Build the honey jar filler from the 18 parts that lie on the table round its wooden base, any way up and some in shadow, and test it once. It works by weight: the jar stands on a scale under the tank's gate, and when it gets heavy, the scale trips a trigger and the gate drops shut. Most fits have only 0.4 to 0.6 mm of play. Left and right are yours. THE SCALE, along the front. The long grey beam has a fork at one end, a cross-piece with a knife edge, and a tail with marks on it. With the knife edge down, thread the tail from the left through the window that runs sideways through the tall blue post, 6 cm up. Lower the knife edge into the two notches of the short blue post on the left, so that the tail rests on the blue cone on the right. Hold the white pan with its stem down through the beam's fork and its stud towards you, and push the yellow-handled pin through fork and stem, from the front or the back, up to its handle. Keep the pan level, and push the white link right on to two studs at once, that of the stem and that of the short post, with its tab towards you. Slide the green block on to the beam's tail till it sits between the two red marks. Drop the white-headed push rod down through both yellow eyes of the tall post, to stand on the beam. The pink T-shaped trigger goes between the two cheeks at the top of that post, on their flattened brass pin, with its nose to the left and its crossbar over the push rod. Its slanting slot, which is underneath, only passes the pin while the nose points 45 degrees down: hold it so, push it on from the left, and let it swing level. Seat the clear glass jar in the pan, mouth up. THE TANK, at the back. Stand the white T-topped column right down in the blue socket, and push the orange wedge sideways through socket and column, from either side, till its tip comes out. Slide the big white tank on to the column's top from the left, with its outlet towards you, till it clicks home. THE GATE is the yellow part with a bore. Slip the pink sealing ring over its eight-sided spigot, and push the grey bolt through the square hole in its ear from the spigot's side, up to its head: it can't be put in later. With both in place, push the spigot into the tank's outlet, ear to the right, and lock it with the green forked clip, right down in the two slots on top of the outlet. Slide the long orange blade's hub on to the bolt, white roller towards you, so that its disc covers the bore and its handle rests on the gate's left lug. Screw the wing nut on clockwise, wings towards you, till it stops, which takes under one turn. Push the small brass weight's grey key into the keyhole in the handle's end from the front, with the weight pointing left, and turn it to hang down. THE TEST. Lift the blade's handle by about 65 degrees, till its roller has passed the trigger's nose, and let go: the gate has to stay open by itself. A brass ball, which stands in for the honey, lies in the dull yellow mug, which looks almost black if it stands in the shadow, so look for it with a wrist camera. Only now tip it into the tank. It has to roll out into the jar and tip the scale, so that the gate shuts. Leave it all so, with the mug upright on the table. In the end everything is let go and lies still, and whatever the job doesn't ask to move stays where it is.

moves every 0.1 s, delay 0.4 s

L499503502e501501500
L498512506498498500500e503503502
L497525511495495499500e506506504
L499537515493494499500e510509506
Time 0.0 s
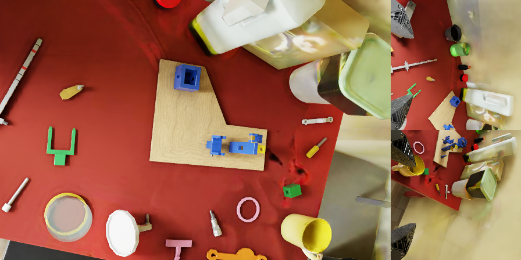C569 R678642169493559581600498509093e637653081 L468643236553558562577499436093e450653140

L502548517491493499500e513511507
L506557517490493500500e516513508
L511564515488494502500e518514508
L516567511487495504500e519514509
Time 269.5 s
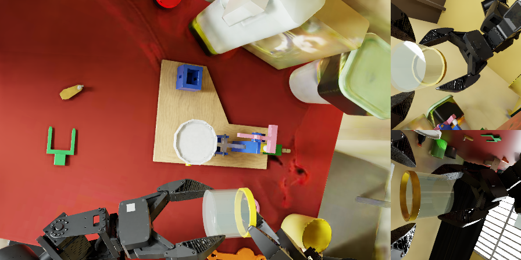C569 R578658219426487566487407467092e678615130 L576659217593466517509564576080e449654159

R501497503501500500460
R502497502501500500460
R502498502501501500460
R502498502
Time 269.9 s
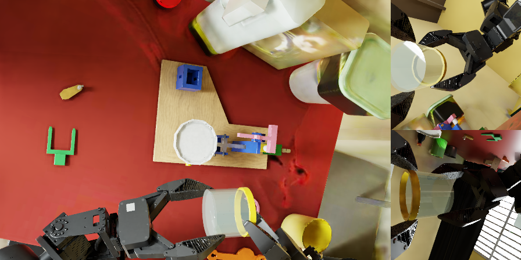C569 R578658220426486566487407466081e678616131 L576659217593467517509564576080e449654159

R501498502
R501498502
R501498501
R501499501
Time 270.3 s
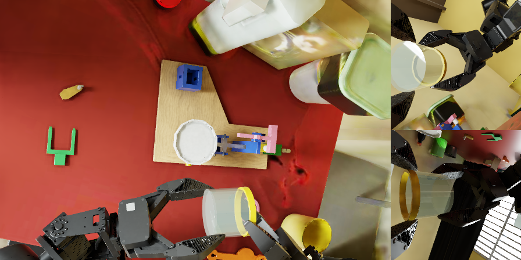C569 R578658220426486566487407466081e678616131 L576659217593466517509564577080e449654159

R501499501
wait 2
L500501499500500500514
L500501499500500500510
L500501499500500500508
hold
R499501498
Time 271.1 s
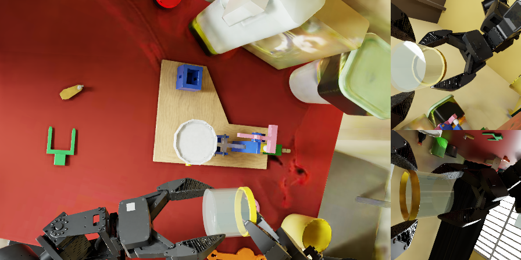C569 R578658220427486567487407465081e678616131 L576658217593466517509564577083e449654159

hold
hold
L495502500
L490504499
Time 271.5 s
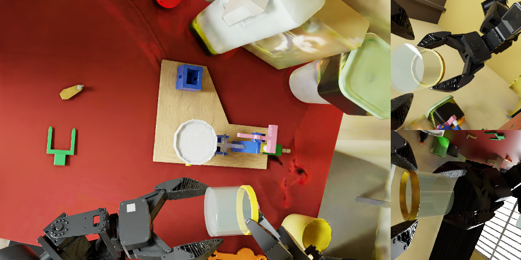C569 R579657221427486567486407465081e678616131 L576659216593466517509564577088e449654158

L486505498
L485505498
L486505499
L487504499
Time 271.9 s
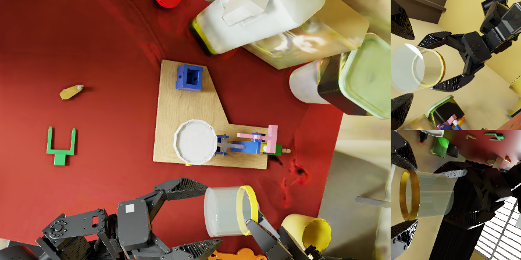C569 R579657221427486567486407465081e678616131 L573659216592466517509564577088e447653158

L489503500
L493483500
L496463500
L498470499
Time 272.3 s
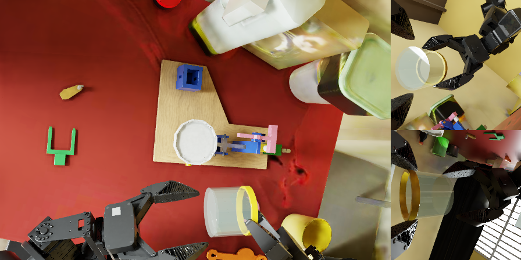C569 R578657220427486567486407465081e678616131 L568661215592466517509564577088e444650157

L499490498
hold
hold
hold
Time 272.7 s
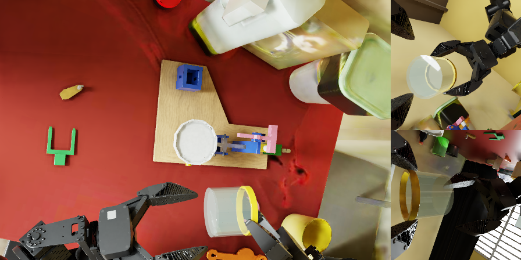C569 R578657220427486567486407465081e678616131 L567652215592466517509563577088e441646158

L496501501e499499499
L487503503e498499492
L474507505500501499500e497498484
L461511508e497497477
L451514509e496494472
L445514507e495491471
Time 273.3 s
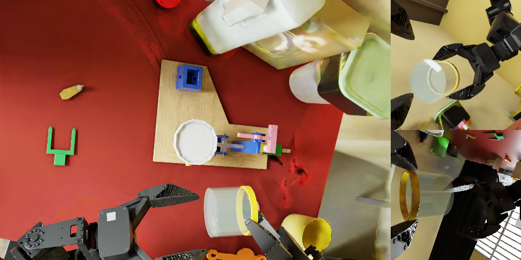C569 R578657220427486567486407465081e678616131 L565652215593466516510563577088e440645156

L445513504e495490473
L453510502e496490477
L469506501499498501500e497493485
L486502502e499496492
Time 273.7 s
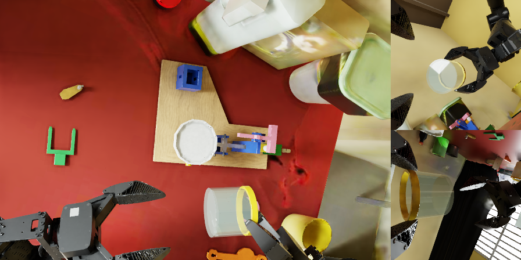C569 R578657220427486567486407465081e678616131 L547657216592465515512563576088e438643148

L496500501
hold
hold
hold
